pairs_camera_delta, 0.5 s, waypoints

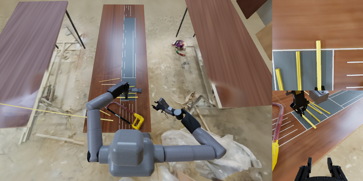R 174 130 1164, -64 -23 74, 63 -70 33, 35. L -98 70 1295, -1 41 91, 2 91 -41, 7. Camera 1226, 1 -41 -91

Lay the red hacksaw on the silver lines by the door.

R: position x=+10 y=-2 z=+1 rotation rx=+0.0 ry=+0.1 rz=+0.4 grip=+1 | L: position x=+1 y=+1 z=+4 rotation rx=+0.1 ry=+0.1 rz=-0.1 grip=+12
